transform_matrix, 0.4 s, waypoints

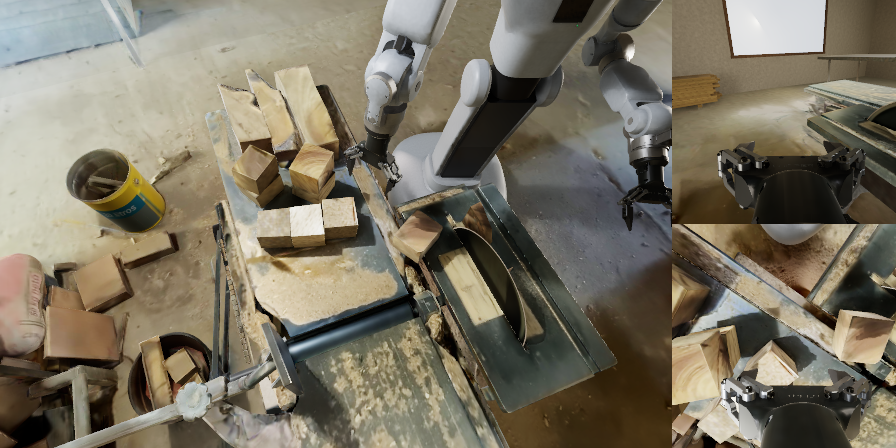R 432 -469 158, 17 -8 -98, 58 81 4, 102. L 539 227 113, 95 -12 -27, -13 -99 -3, 102. Camera 923 -545 918, -45 0 -89, 0 100 0
right matrix: -0.794 0.583 0.170 0.432 0.579 0.811 -0.077 -0.469 -0.183 0.037 -0.982 0.158; gripper: 0.102
left matrix: 0.267 -0.133 0.954 0.539 -0.063 -0.991 -0.121 0.227 0.962 -0.028 -0.273 0.113; gripper: 0.102

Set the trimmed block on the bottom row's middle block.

right matrix: -0.730 0.663 0.165 0.506 0.662 0.746 -0.072 -0.332 -0.171 0.057 -0.984 0.103
